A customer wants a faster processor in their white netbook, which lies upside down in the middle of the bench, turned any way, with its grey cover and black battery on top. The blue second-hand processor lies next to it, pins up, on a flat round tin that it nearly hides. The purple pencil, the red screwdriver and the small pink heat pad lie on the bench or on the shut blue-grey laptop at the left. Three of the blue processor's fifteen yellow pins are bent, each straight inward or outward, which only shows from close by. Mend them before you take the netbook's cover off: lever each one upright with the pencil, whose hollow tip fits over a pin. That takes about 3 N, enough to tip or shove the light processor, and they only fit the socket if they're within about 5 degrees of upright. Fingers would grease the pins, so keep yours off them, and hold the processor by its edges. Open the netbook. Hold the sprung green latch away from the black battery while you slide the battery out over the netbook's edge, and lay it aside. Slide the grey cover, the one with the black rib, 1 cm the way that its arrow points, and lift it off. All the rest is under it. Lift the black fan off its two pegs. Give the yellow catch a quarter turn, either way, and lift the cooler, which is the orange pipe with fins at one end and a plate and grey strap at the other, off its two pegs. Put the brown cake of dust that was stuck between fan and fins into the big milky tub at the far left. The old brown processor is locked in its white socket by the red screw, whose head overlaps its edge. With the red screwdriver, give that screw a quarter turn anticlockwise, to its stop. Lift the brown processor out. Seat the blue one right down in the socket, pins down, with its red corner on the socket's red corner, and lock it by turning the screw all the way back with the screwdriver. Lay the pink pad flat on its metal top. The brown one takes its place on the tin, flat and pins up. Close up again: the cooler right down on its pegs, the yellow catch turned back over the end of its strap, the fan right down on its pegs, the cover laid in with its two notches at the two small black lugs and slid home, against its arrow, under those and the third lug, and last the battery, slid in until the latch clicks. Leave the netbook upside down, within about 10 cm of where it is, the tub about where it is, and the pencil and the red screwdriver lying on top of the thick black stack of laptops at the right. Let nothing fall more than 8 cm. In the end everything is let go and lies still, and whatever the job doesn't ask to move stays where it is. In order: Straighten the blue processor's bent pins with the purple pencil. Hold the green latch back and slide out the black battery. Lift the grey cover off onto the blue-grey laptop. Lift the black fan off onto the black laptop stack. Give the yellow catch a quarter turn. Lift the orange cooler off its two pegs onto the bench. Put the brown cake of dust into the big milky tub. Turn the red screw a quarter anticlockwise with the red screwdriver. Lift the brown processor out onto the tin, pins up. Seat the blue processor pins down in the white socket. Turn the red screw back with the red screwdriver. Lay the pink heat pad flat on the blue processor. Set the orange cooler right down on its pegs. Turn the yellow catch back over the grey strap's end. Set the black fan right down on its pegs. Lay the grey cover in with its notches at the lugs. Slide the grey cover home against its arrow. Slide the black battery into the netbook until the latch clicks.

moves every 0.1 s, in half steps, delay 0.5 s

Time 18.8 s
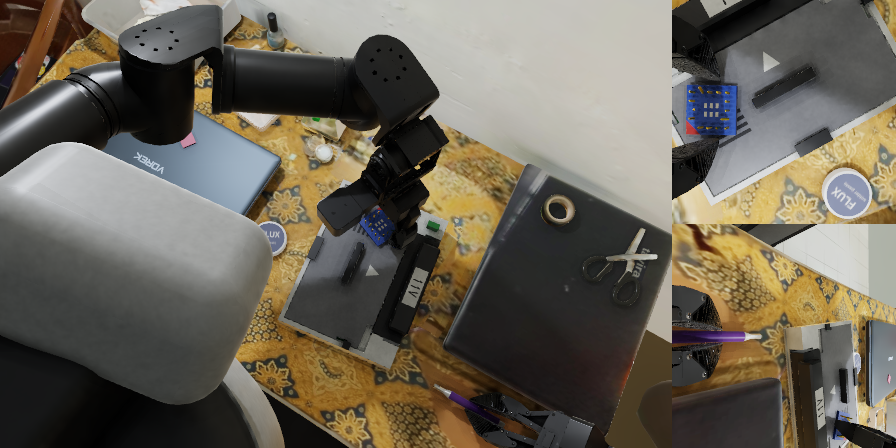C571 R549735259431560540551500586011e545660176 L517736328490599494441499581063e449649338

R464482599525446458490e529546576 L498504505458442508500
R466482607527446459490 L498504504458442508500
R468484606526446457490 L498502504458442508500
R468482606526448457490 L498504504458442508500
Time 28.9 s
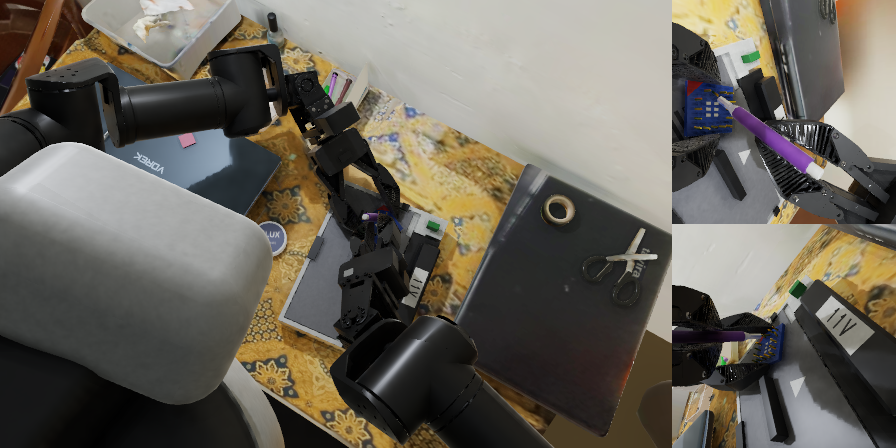C571 R514719326507562578412541475011e561659215 L519736327552546428419500441051e415671338

R500506500
R500506500
R500504500
R500504500
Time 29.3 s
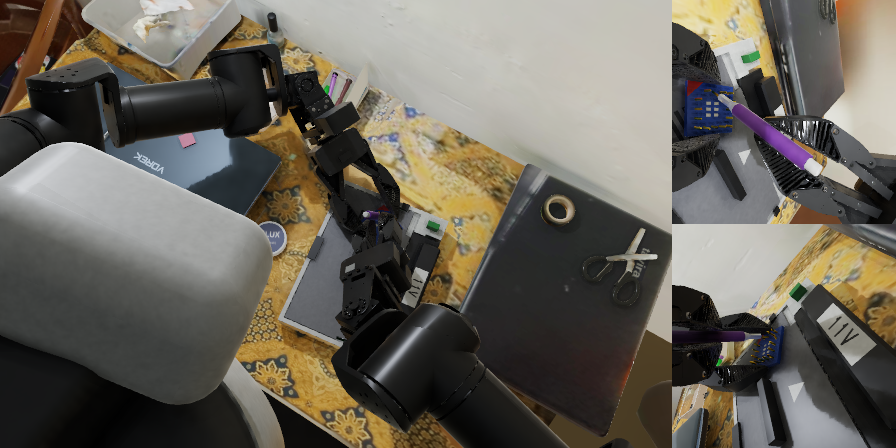C571 R515719327506564577413542473011e561659217 L519736327552546428419500441051e415671338

R501506502
R501508502
R500506500
hold
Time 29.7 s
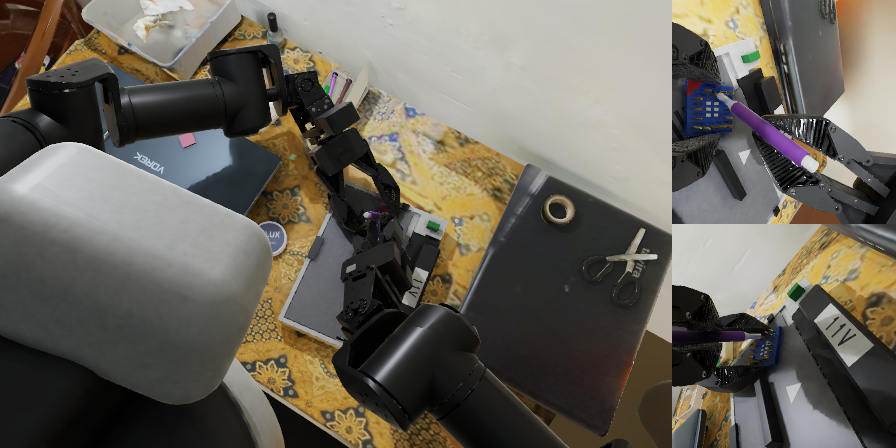C571 R515720327507564577413542473011e561659217 L519736327552546428419500441051e415671338

hold
hold
R502504503497500502490
R505506504492498507490
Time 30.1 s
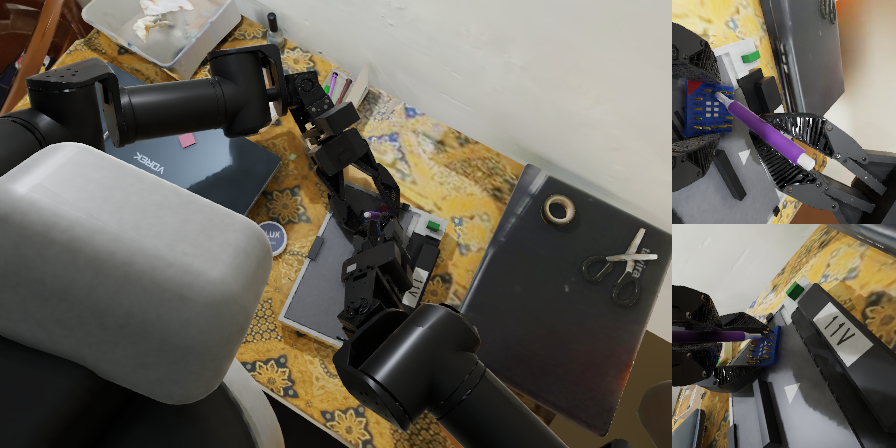C571 R515720327506564577413542473011e562659218 L519736327552546428419500441051e415671338

R509500508487498517490
R512494509483500523490
R512492509482500524490
R513494511480500525490
R513496511481500527490
R513498511481500527490
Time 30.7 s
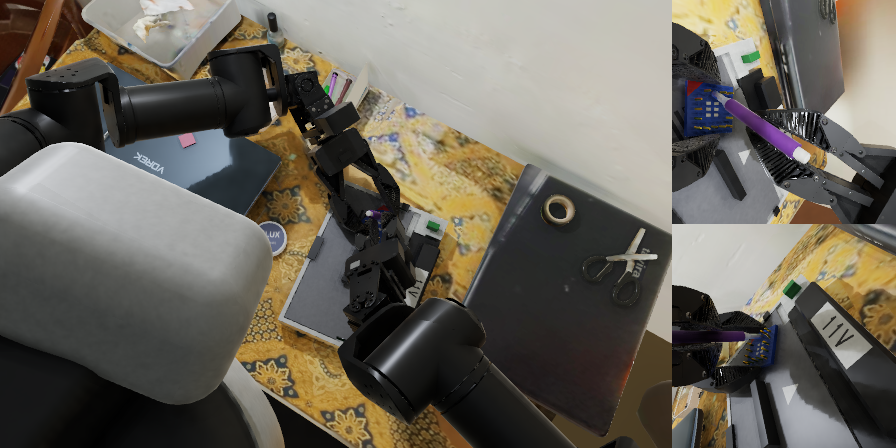C571 R516721328502568573411535470011e562657219 L519736327552546428419500441051e415671338

R513500511482500524490
R512500509482500522490
R508500507487500517490
R507500505490500515490
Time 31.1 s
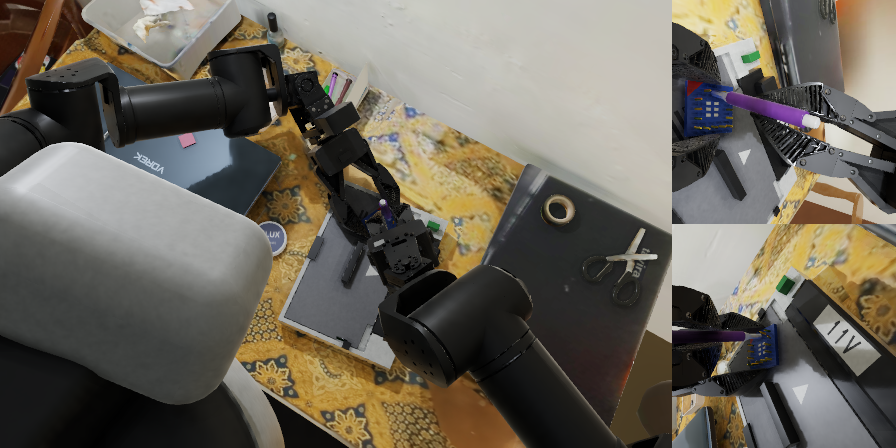C571 R519720330489577563407514467011e565653222 L519736327552546428419500441051e415671338

R504500502495500507490
hold
R498494501
R498488501
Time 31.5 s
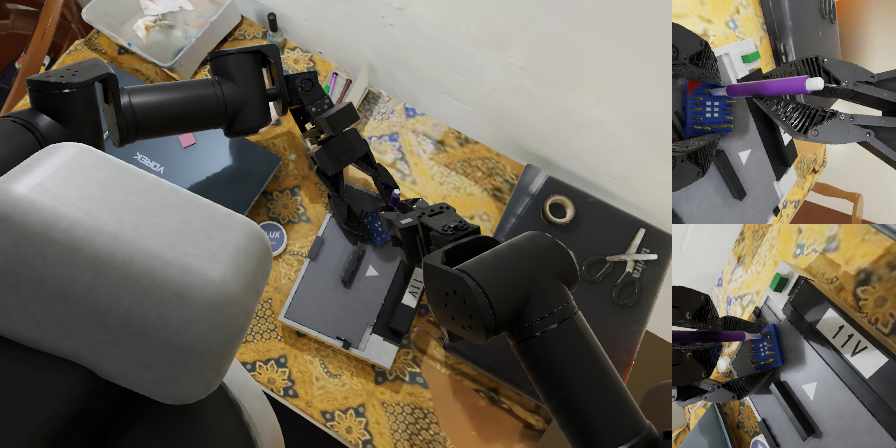C571 R521720332476581554406495466011e566650225 L519736327552546428419500441051e415671338

R500484500
R500482500
R500478500
R501476502
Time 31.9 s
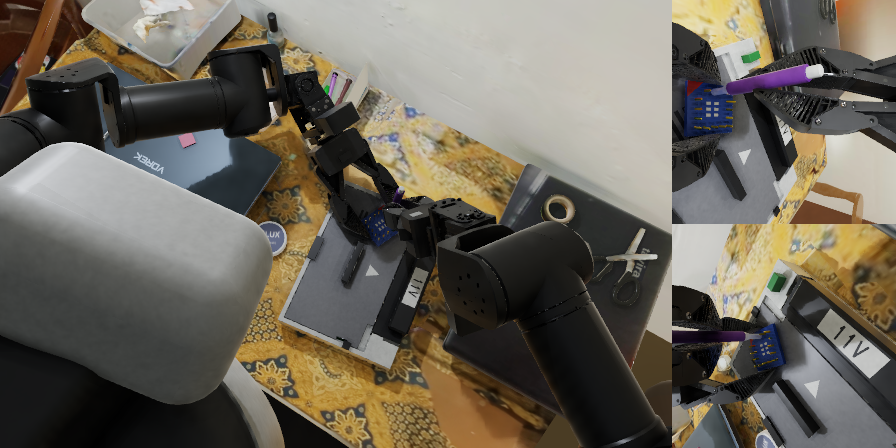C571 R522720332474581552406491466011e566649227 L519736327552546428419500441051e415671338

R507484492510510506490
R511494478519520512490
R515514445524530523490
R516514436533538530490
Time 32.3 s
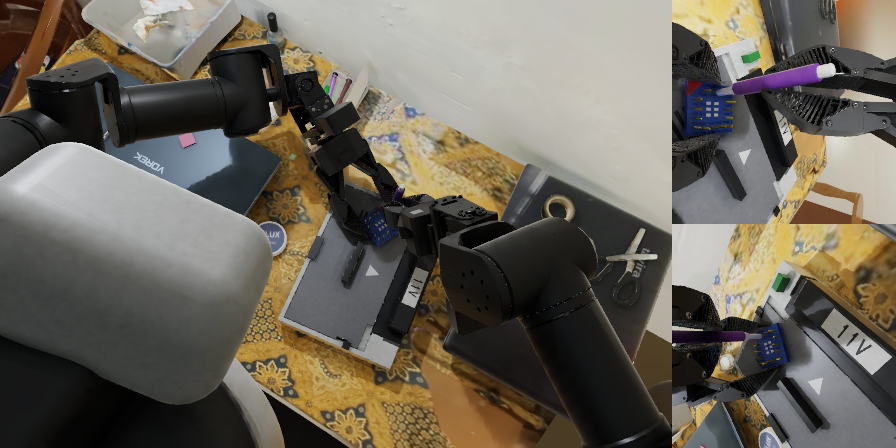C571 R522717332473581552406491466011e566648225 L519736327552546428419500441051e415671338

R515524429526534526490
R506524437520528523490
R499520462511516515490
R491526475502506508490
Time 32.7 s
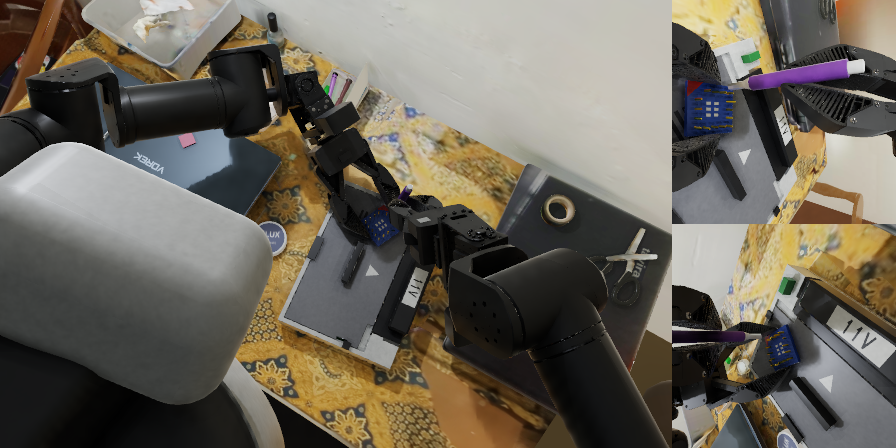C571 R524713331475570567403486478011e566648212 L519736327552546428419500441051e415671338

R494514497
R495516498
R496508500
R497504499
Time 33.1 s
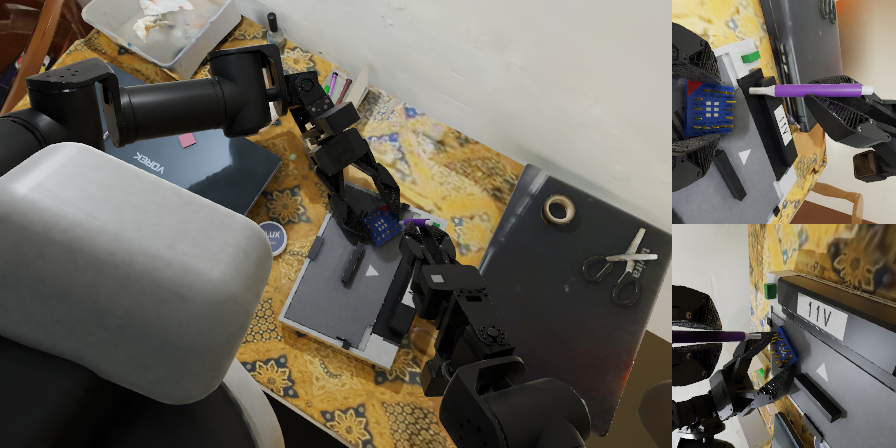C571 R528716320481553583404474495011e563647192 L519736327552546428419500441051e415671338

R496502498
R496502498
R496502498
hold
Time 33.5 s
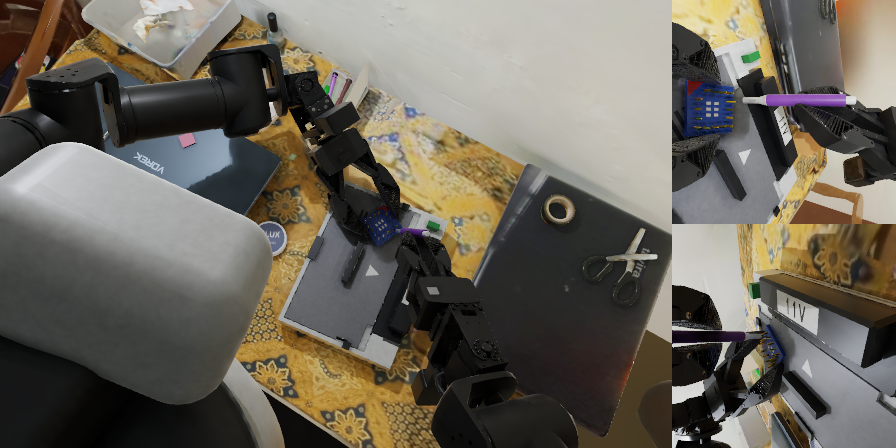C571 R527718320481552583404473495011e562647191 L519736327552546428419500441051e415671338

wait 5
R498502501502500499490
R497502499504502500490
R497506499
R499510498
R501506502
R501506502
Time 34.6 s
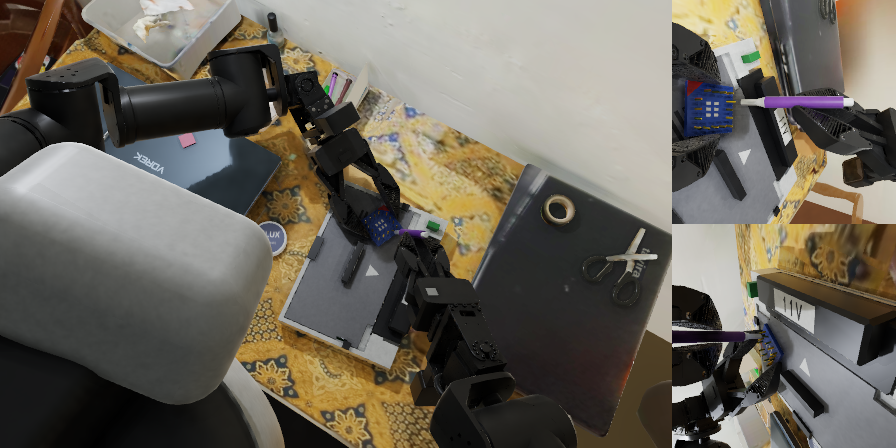C571 R527718320481551584404473495011e562648190 L519736327552546428419500441051e415671338

R501506502
R503504501
R503504501
R503504501
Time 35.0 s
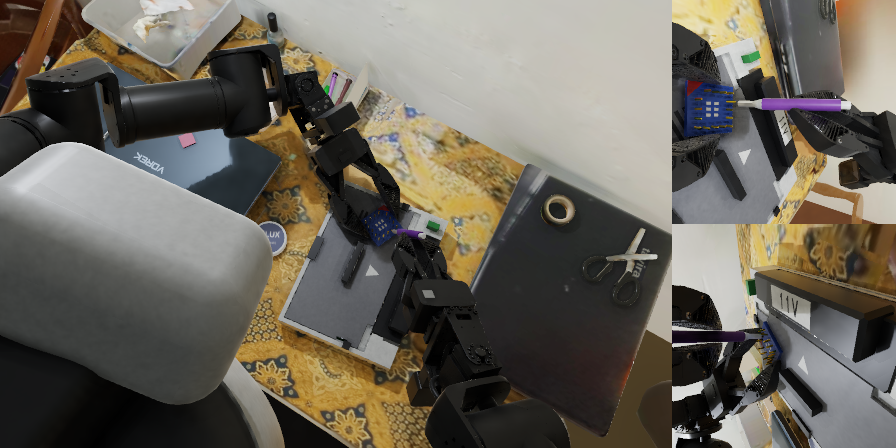C571 R526719320481551584404472495011e562649190 L519736327552546428419500441051e415671338

R501504502
R500506504
R499506503
hold
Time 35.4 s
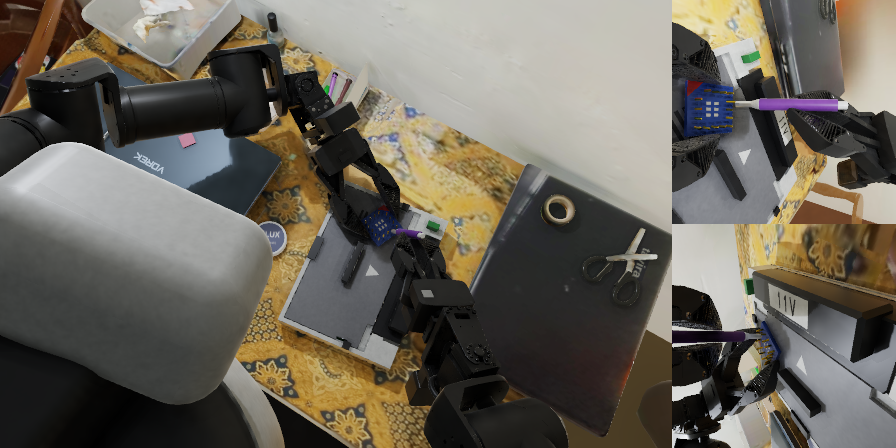C571 R526720320481551584404473495011e562649191 L519736327552546428419500441051e415671338

hold
hold
R498504504496498498490
R494506506494498494490
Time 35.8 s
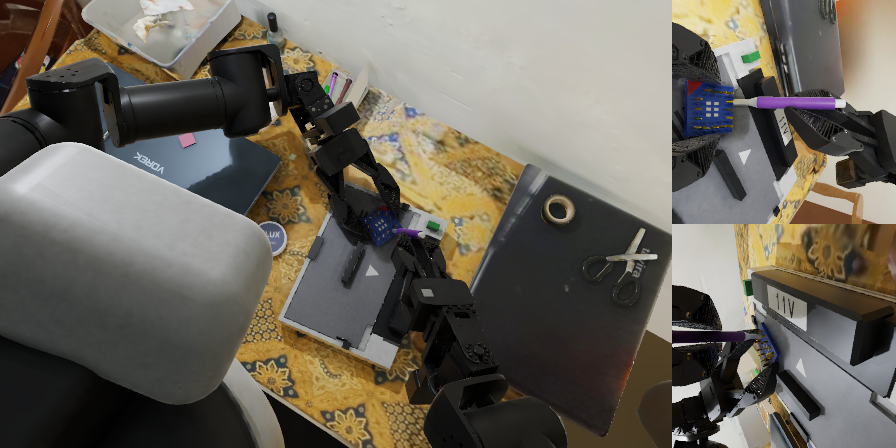C571 R526720321482551584404473495011e561650191 L519736327552546428419500441051e415671338

R493500511484498488490
R491494512477498483490
R490490515475498480490
R490492515475498480490
R490494515475498480490
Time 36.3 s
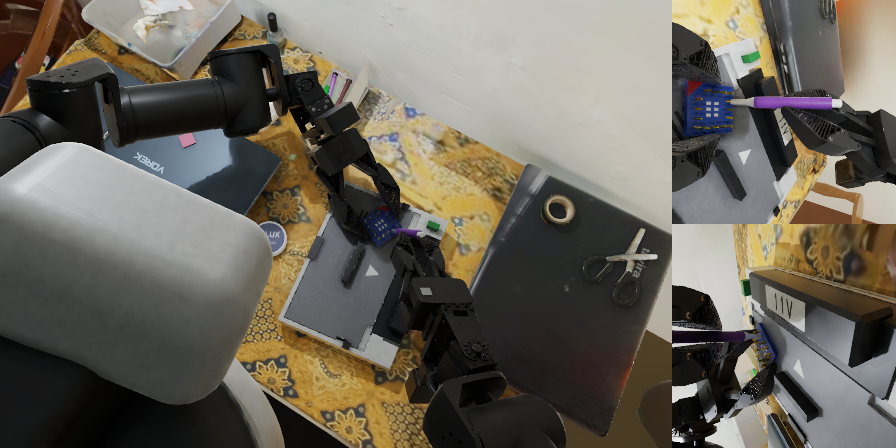C571 R526721321482553583403475495011e562651194 L519736327552546428419500441051e415671338

R488496516473498481490
R491498517474498483490
R490498515478498485490
R493500511483500487490
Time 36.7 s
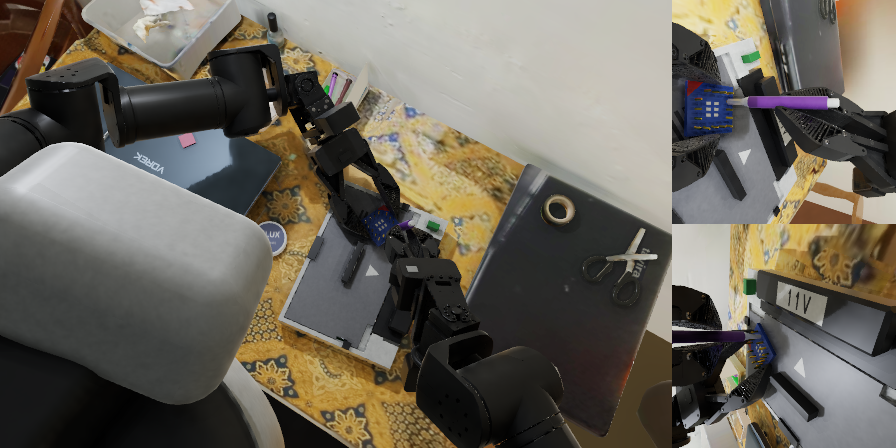C571 R523720324492571570401489499012e563653206 L519736327552546428419500441051e415671338

R494500510487500489490
R497500506493500495490
hold
R499494503
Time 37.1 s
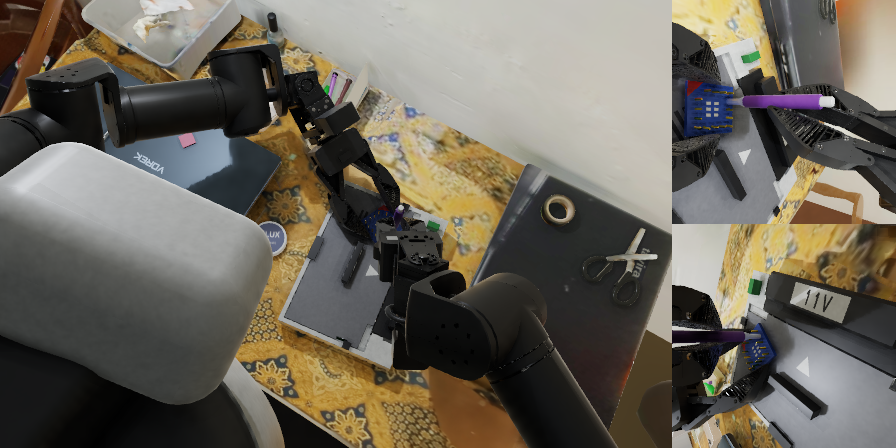C571 R522720326500582558400500500011e563656220 L519736327552546428419500441051e415671338

R499488503
R499482503
R499480503
R499478503
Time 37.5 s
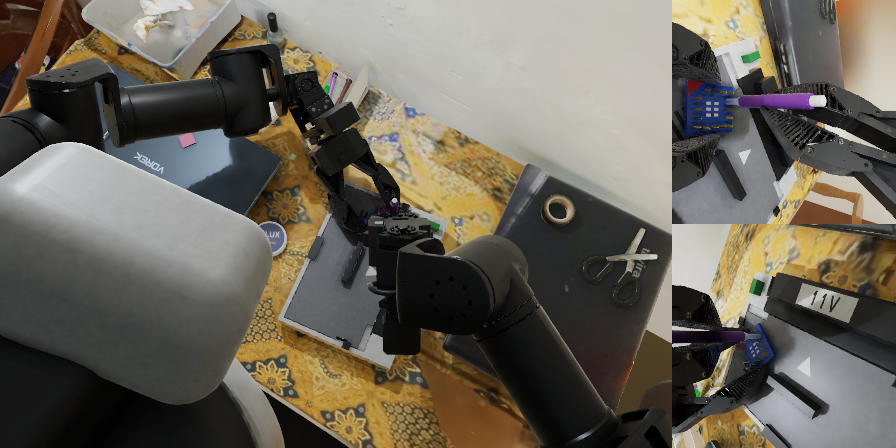C571 R521720327504585553400505500011e562657228 L519736327552546428419500441051e415671338

R498474504
R486480503508514498490
R471486502514530497490
R446498489515538498490
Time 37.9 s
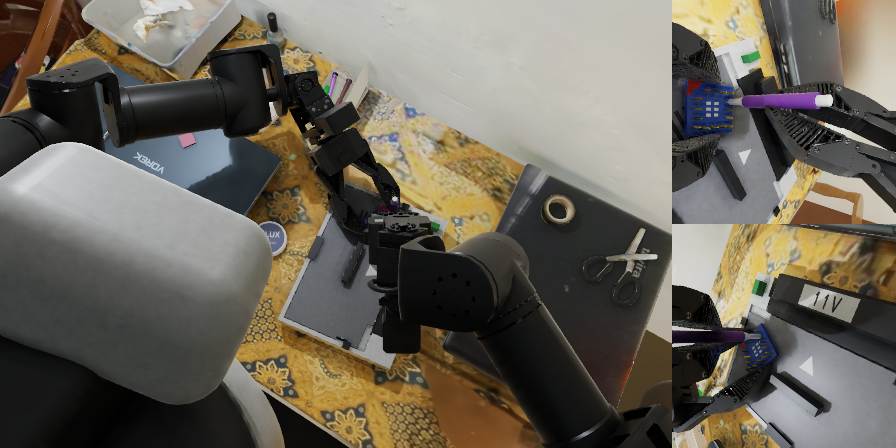C571 R521718327504585552400505500011e562656229 L519736327552546428419500441051e415671338

R439502486518542499490e433584492
R449508487512526500490e446564494
R468514488504512502490
R495510498502506499490
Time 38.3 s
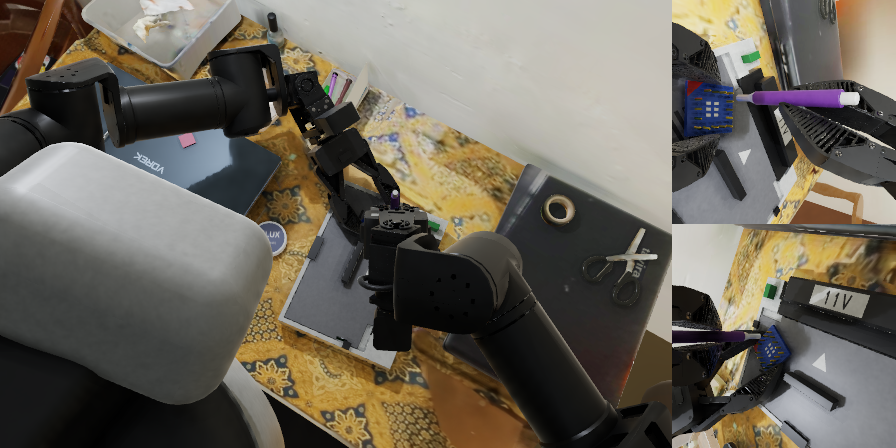C571 R519714328512582556401506512011e559660229 L519736327552546428419500441051e415671338

R497512499
R502508499
R502504499
hold
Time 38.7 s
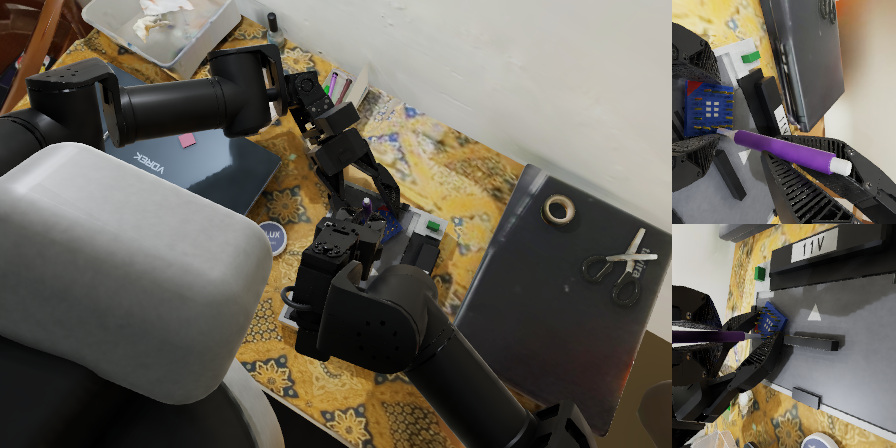C571 R511715326526576560406506533011e551671228 L519736327552546428419500441051e415671338

hold
R503504498
R503508498502502499490
R503508498
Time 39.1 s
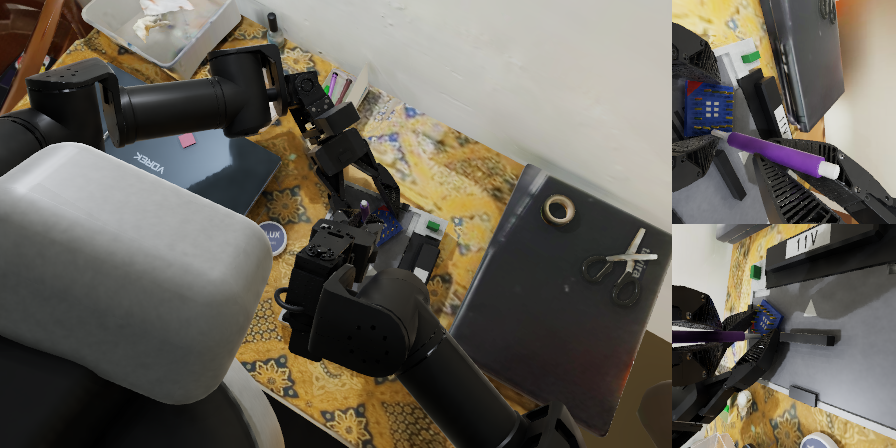C571 R510716326526576560406506533011e549672227 L519736327552546428419500441051e415671338

R501508497
R504504500
R504504500
R503504501
R503504501
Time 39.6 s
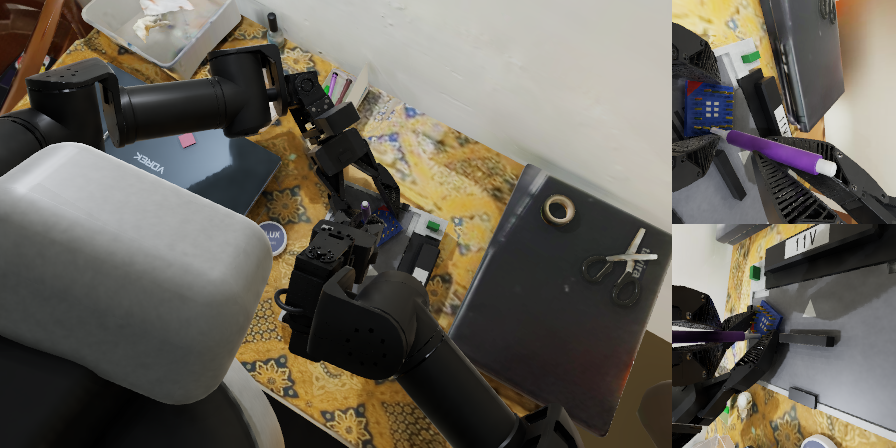C571 R510717326526576560406506534011e549672227 L519736327552546428419500441051e415671338

R503504501
hold
R503504501
R503506501
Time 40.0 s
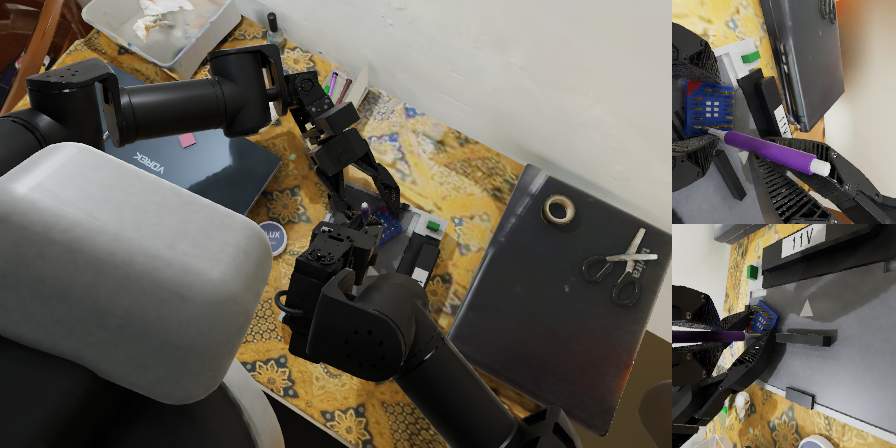C571 R511718326526576560406506534011e549672226 L519736327552546428419500441051e415671338

R503506501
hold
hold
hold
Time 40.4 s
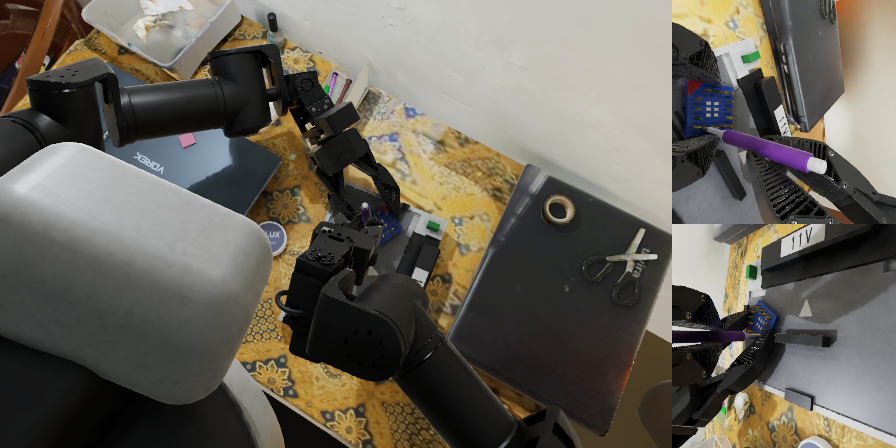C571 R511719326526575560406506534011e549672226 L519736327552546428419500441051e415671338

hold
R502506499
R503510501
R506506503493500508490
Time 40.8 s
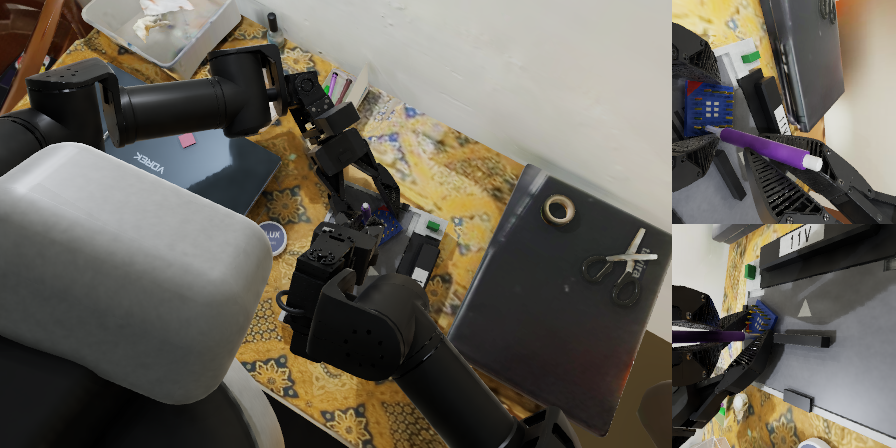C571 R511719327527575560406506534011e549672226 L519736327552546428419500441051e415671338

R509502504487500517490
R511498507484500521490
R512500509485500522490
R511500507486500520490
R510500506488500516490
R505500504493500508490
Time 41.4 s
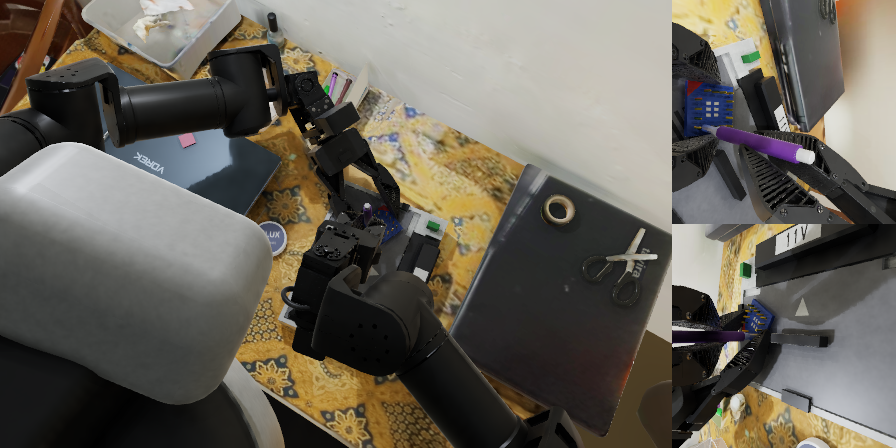C571 R512720327522580556406502534011e550671227 L519736327552546428419500441051e415671338

hold
R501494502
R501490502
R501484502
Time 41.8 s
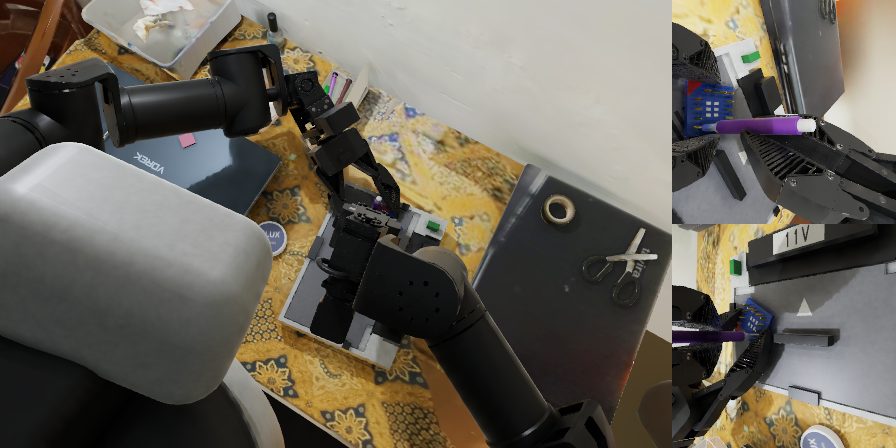C571 R514720328510587548407492535011e553668230 L519736327552546428419500441051e415671338

R501480502
R501476502
R504474502
R507480505504486495490
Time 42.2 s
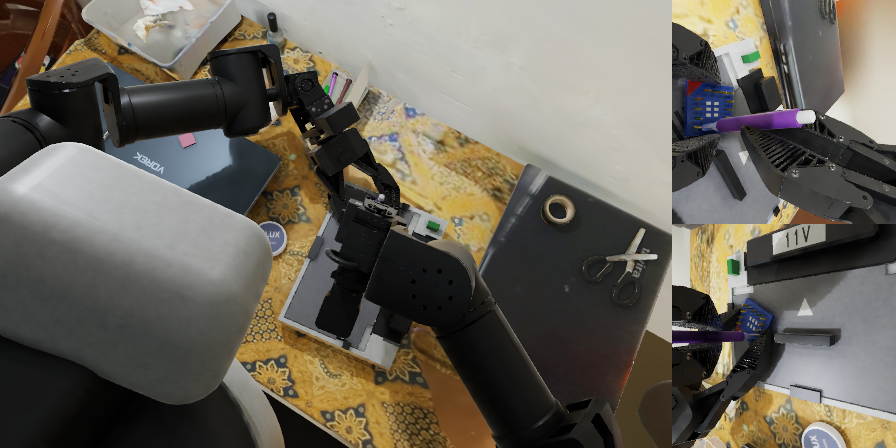C571 R514720329509588547407491535011e553667231 L519736327552546428419500441051e415671338

R513488507507472492490
R520492507510458490490
R523492508511448487490
R529490507512444484490
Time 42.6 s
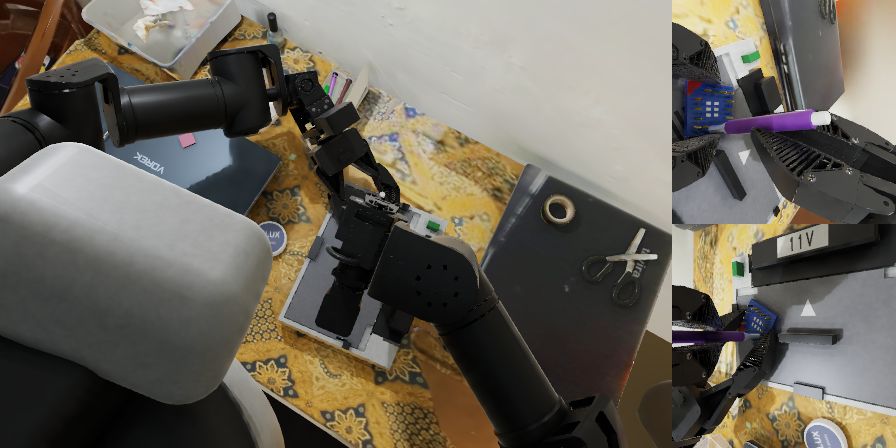C571 R514717328509588546407491535011e555665231 L519736327552546428419500441051e415671338

R527488508512442484490
R526488506511454487490
R519488505508464491490
R510498501503478494490
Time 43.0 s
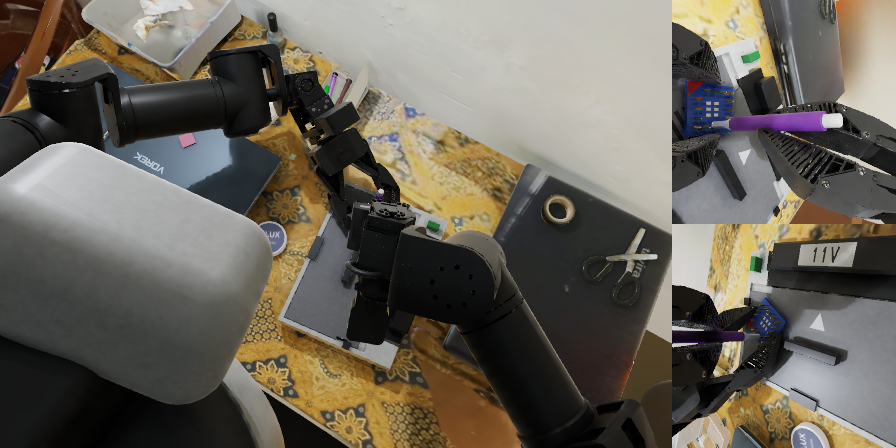C571 R515716329499585553400496504011e559660229 L519736327552546428419500441051e415671338

R506502503502492496490
R501506502
R503508501
R500506500
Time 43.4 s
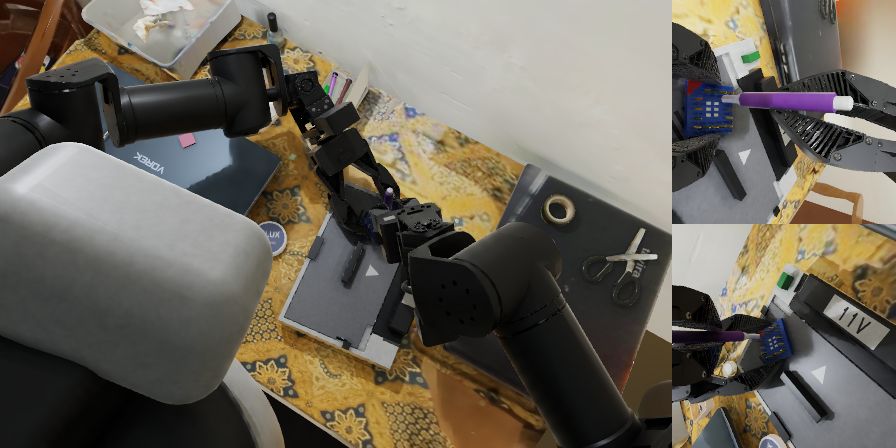C571 R519715330485582556405504469011e564653227 L519736327552546428419500441051e415671338

hold
hold
hold
R502502499
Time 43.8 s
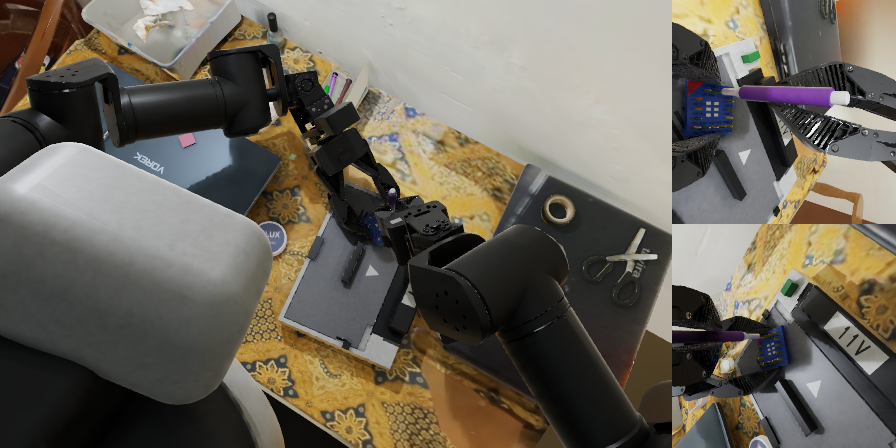C571 R520716331485581556406506466011e565652226 L519736327552546428419500441051e415671338

R502506499497502499490
R502508499
hold
hold
R500500500
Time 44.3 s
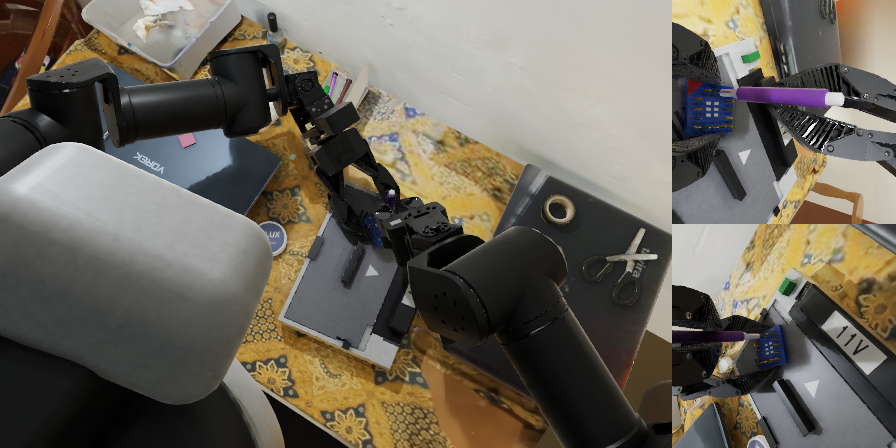C571 R520717331485581556406506466011e565652226 L519736327552546428419500441051e415671338

R500502500
hold
R500504500
R501506502
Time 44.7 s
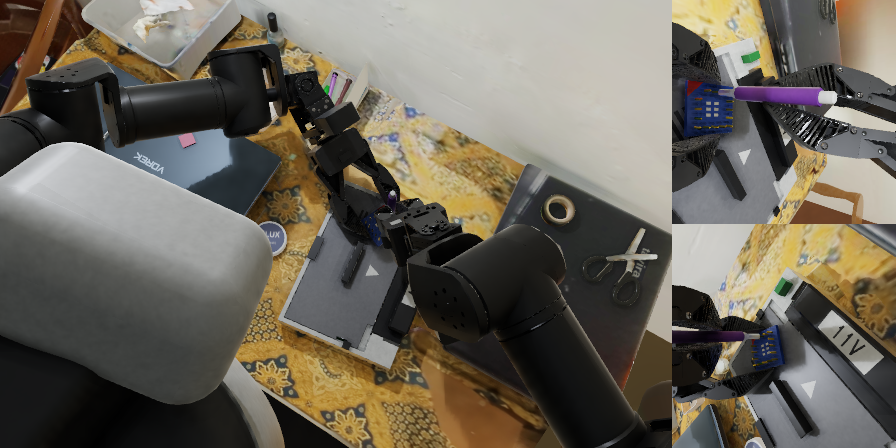C571 R520718330485582555406506466011e564652227 L519736327552546428419500441051e415671338

R500506500
hold
hold
hold
R500506500
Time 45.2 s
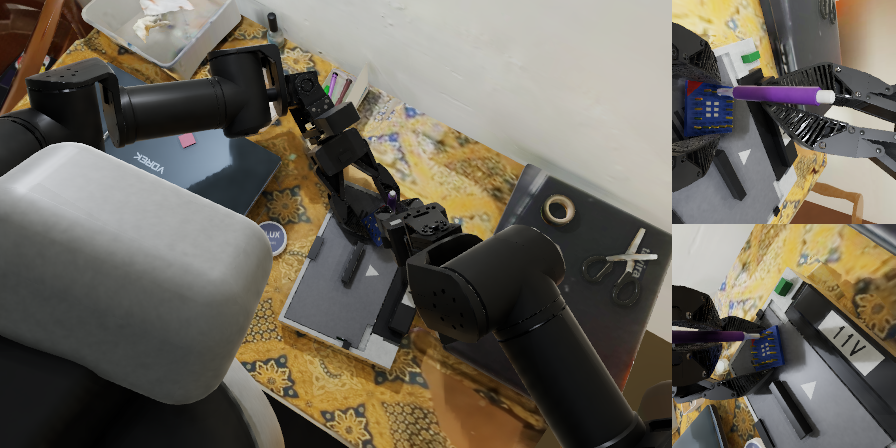C571 R520718331485582556406506466011e564652227 L519736327552546428419500441051e415671338

R501510502499500503490
R505508504493500511490
R508502507486500520490
R508498507486500520490
R508498507487500517490
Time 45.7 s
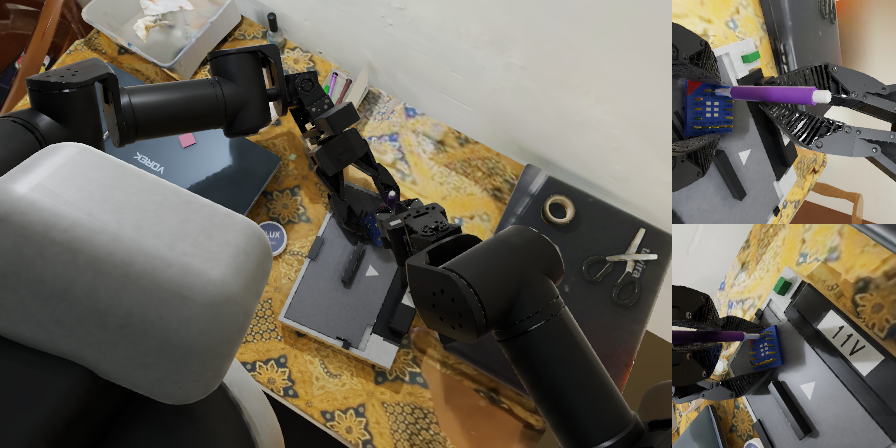C571 R520719331485582556406506466011e564652227 L519736327552546428419500441051e415671338

R505498504492500509490
hold
R499492498
R499488498
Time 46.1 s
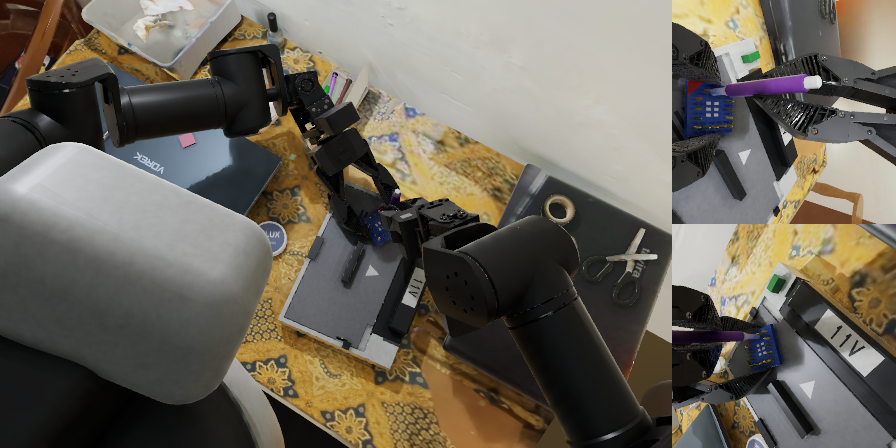C571 R522720332477584549406493466011e564651229 L519736327552546428419500441051e415671338

R500482500502498499490
R500480500
R500476500
R501474502
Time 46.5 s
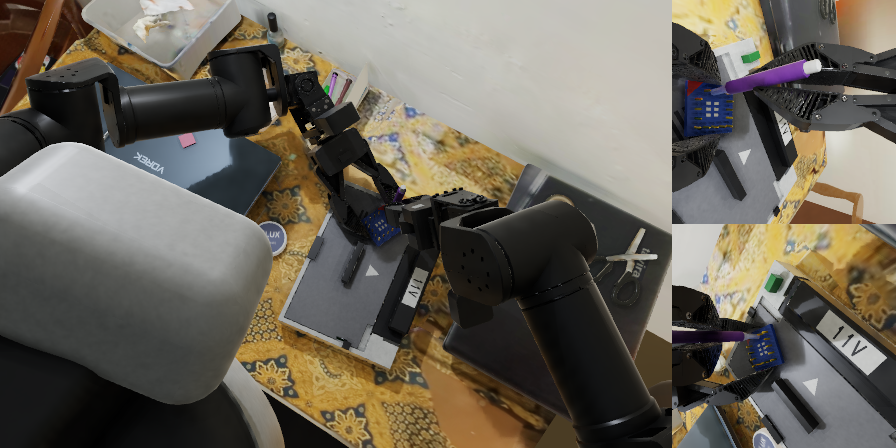C571 R522720332473584546406488467011e565650231 L519736327552546428419500441051e415671338

R503480494507516496490
R504486482510534494490
R495498464511540499490
R493498460512544498490
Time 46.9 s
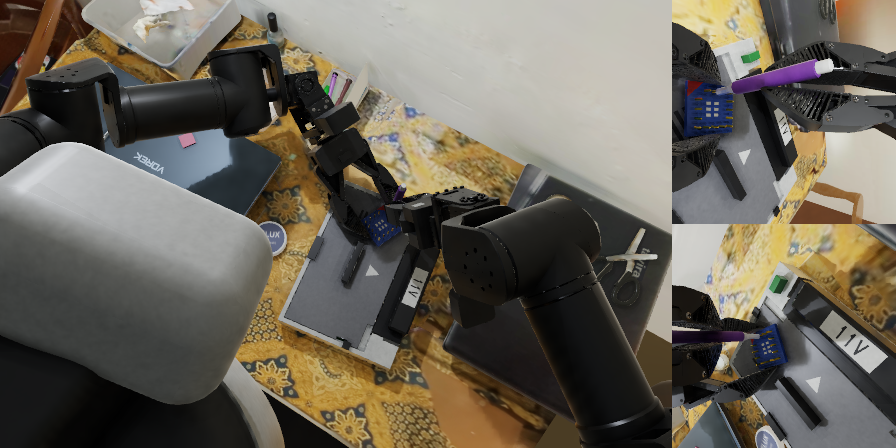C571 R522717332473584546407488466011e565650229 L519736327552546428419500441051e415671338

R493504467508530498490
R486510480503512501490
R500508496
R499508498
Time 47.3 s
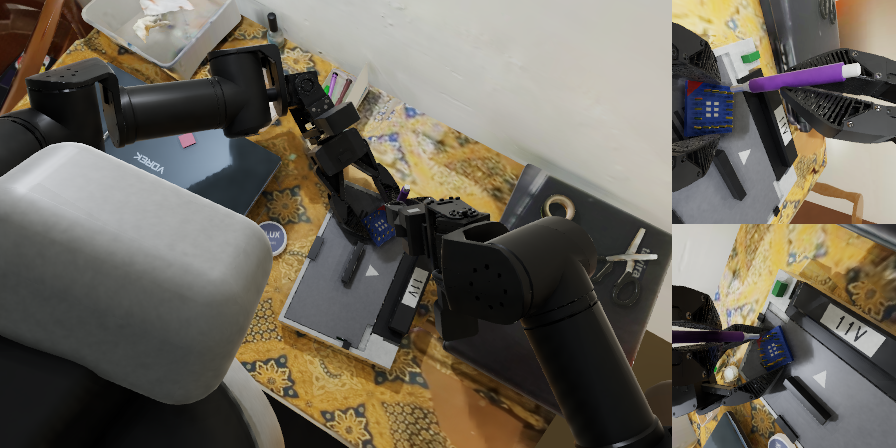C571 R524714329487582556401494486011e564653224 L519736327552546428419500441051e415671338

R500504500
hold
hold
hold
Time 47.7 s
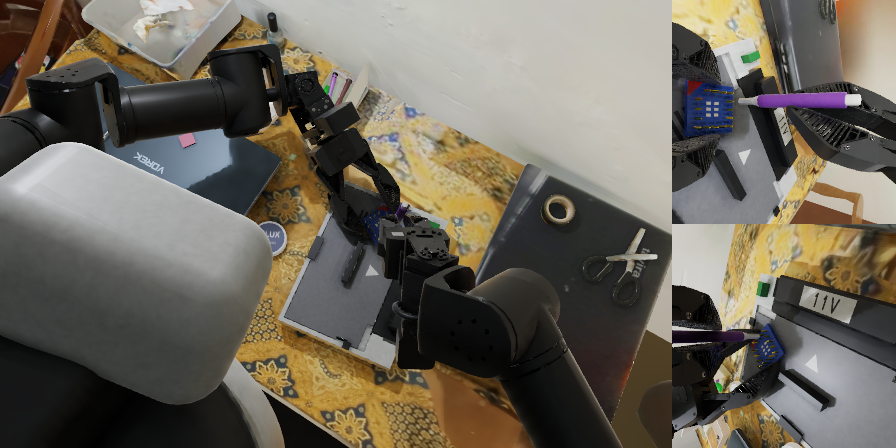C571 R523716325496580560400495500011e563657216 L519736327552546428419500441051e415671338

R500504500
R500508500499498498490
R499508498
hold
R501500502
R499502503
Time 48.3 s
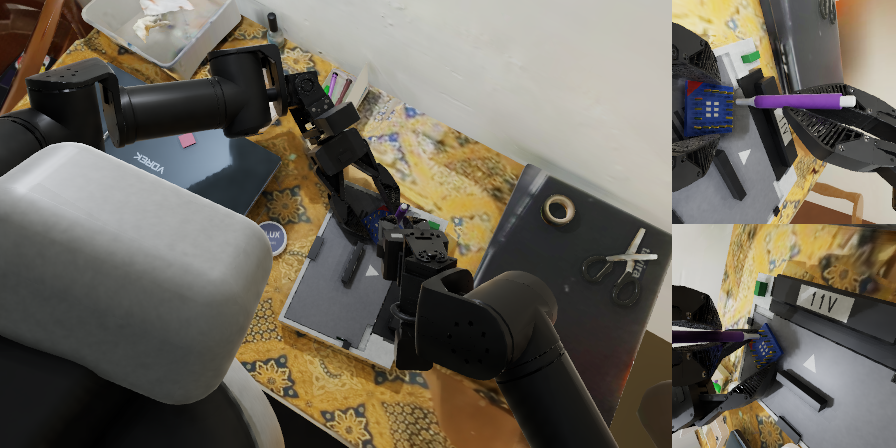C571 R523717325496579561400495500011e562657216 L519736327552546428419500441051e415671338

hold
R498502501
R498504501
R498506501
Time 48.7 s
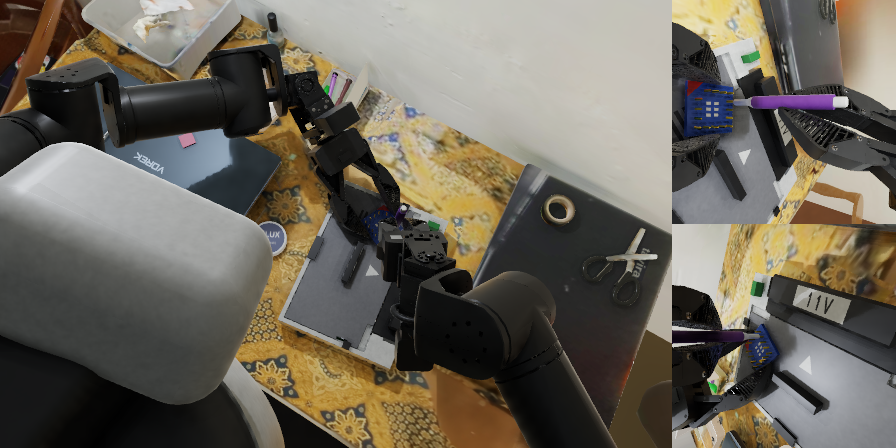C571 R523718325496580560400496500011e562657216 L519736327552546428419500441051e415671338

R500504500
hold
hold
hold
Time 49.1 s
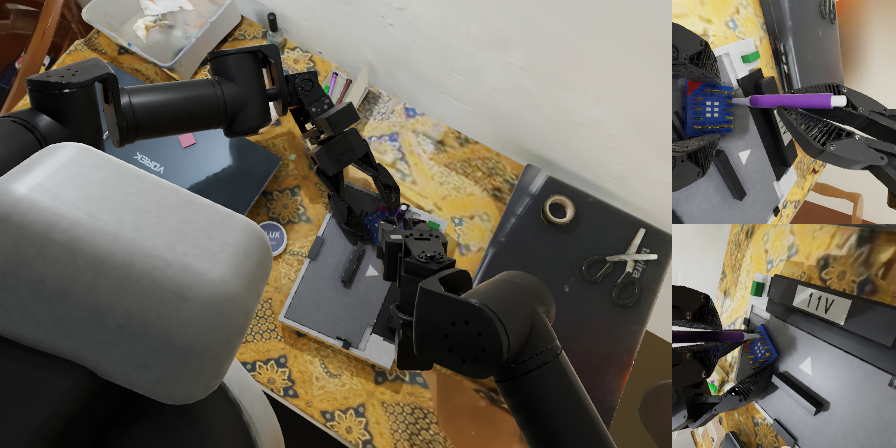C571 R523718325496580560400496500011e562658216 L519736327552546428419500441051e415671338

R500506500
R499510503497500499490
R497508506486500492490
R494502510479498484490
R493500511478498482490
R493502511479500484490
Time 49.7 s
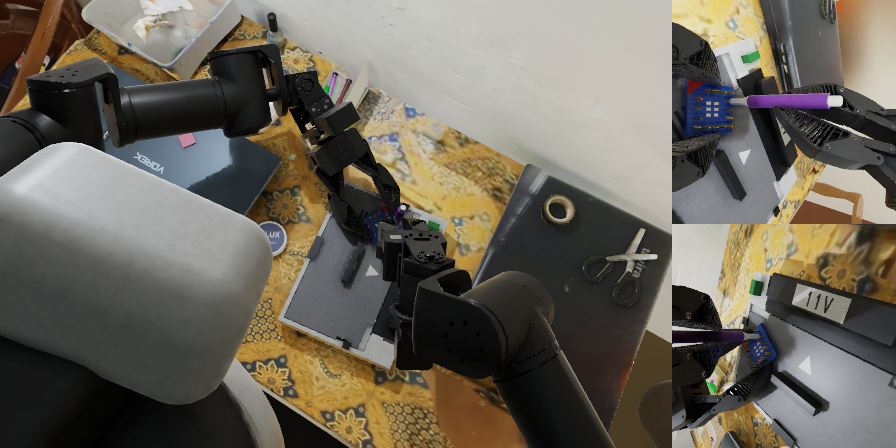C571 R522719325496580560400496500011e562658219 L519736327552546428419500441051e415671338

R497502506488498491490
hold
R500494500
R500490500501500502490
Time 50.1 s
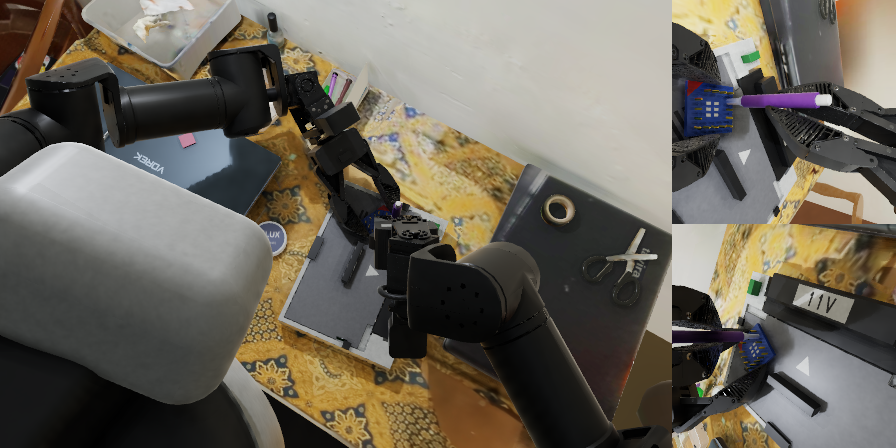C571 R521720327503586550400504500011e560659227 L519736327552546428419500441051e415671338

R501484502
R499482503
R499478503
R498474504
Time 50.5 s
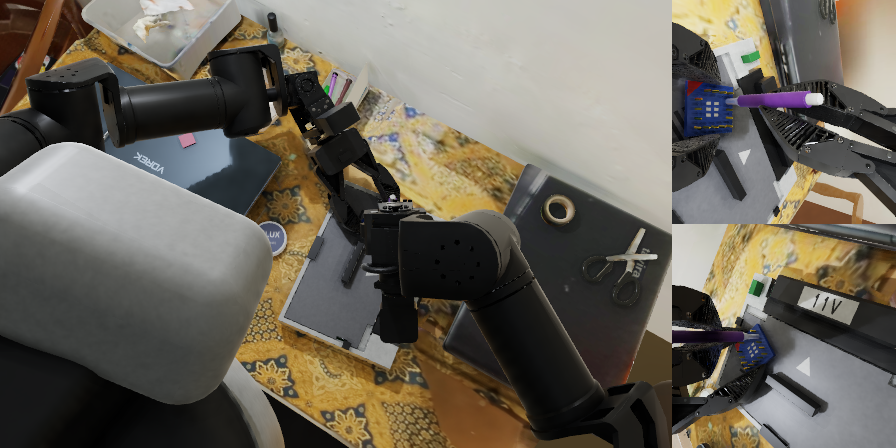C571 R521720327506589546400508499011e559658235 L519736327552546428419500441051e415671338

R505470513502510499490
R512468521503520498490
R520480532502536499490
R529490539500550500490
